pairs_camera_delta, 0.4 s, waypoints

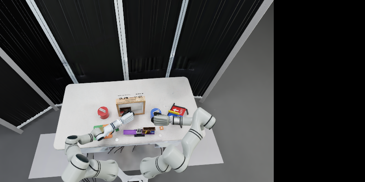R 142 189 1154, -15 1 99, -96 23 -15, 21, tips -15 98 108, -32 117 133, -29 87 77, -41 86 60, -60 81 54. L -76 174 1292, -9 -21 97, 99 -11 6, 19, tips 16 95 109, 41 112 136, 36 84 80, 49 85 63, 64 81 53. Camera 1233, -1 -55 -83

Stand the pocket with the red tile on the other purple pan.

R: position x=+0 y=+0 z=+0 rotation rx=+0.0 ry=+0.1 rz=+0.1 grip=+5 thumb thumb_x=+0 thumb_y=+0 thumb_z=-1 index index_x=+0 index_y=-1 index_z=+0 little little_x=+0 little_y=+0 little_z=+0 | L: position x=+1 y=-5 z=+5 rotation rx=+0.2 ry=+0.1 rz=+0.4 grip=-1 thumb thumb_x=+0 thumb_y=+0 thumb_z=+0 index index_x=+0 index_y=+0 index_z=+0 little little_x=+0 little_y=+0 little_z=+0
